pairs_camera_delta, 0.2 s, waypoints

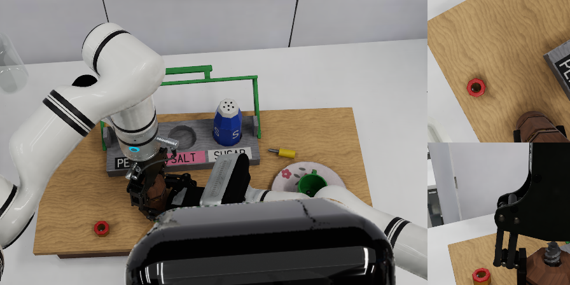R -100 93 903, -84 -3 54, 33 -82 47, 46. L -102 69 864, 0 50 87, 39 -80 46, 46. Camera 971, 0 -50 -87

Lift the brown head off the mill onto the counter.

R: position x=+0 y=+1 z=+0 rotation rx=-0.1 ry=-0.1 rz=+0.0 grip=-45 | L: position x=+0 y=-15 z=-25 grip=-46
